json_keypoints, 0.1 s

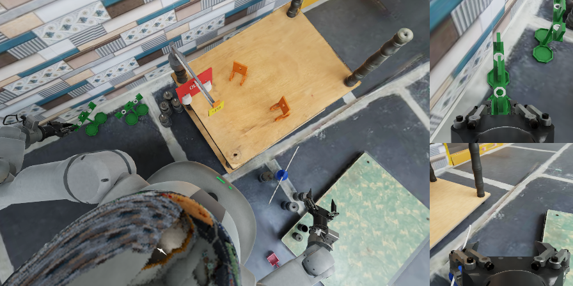R 427 -328 240, 79 23 -57, 26 -97 -2, 97. L -87 743 146, 49 9 -87, 17 -99 0, 26. Camera 128 8 1257, 16 14 -98, 67 -75 0
{"right": {"points": [332.5, -355.0, 307.8, 412.3, -271.5, 241.0, 442.7, -384.1, 238.5]}, "left": {"points": [-145.9, 732.3, 250.0, -82.8, 720.1, 146.1, -90.7, 765.4, 146.1]}}

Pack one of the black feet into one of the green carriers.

{"left": {"points": [-146.3, 732.0, 249.9, -82.6, 716.6, 146.0, -91.7, 768.4, 146.0]}}
